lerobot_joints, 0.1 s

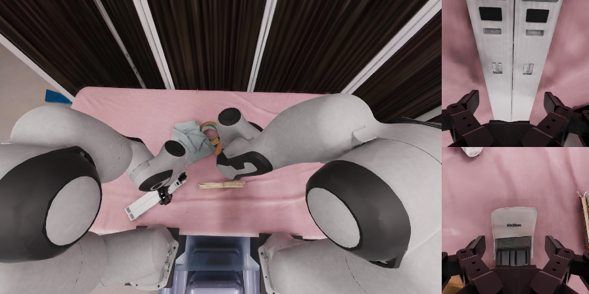R joints 5 14 22 -146 -24 153 101, 376 -49 48, -3 -12 -99, -99 13 1, 78. L joints 13 4 -18 -171 40 144 -40, 191 277 22, -34 38 -86, -75 -66 0, 85. Camera 93 6 871, 36 1 -93, 5 -100 1
{"right_j1.pos": 5.2, "right_j2.pos": 14.4, "right_j3.pos": 22.0, "right_j4.pos": -145.9, "right_j5.pos": -24.1, "right_j6.pos": 152.7, "right_j7.pos": 101.1, "right_grip.pos": 92, "left_j1.pos": 13.4, "left_j2.pos": 4.4, "left_j3.pos": -17.6, "left_j4.pos": -170.6, "left_j5.pos": 40.3, "left_j6.pos": 144.4, "left_j7.pos": -40.0, "left_grip.pos": 100}

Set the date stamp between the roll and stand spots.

{"right_j1.pos": 6.7, "right_j2.pos": 17.2, "right_j3.pos": 19.5, "right_j4.pos": -145.2, "right_j5.pos": -28.0, "right_j6.pos": 154.8, "right_j7.pos": 103.9, "right_grip.pos": 92, "left_j1.pos": 10.7, "left_j2.pos": -3.9, "left_j3.pos": -21.2, "left_j4.pos": -170.6, "left_j5.pos": 26.9, "left_j6.pos": 139.8, "left_j7.pos": -29.8, "left_grip.pos": 53}
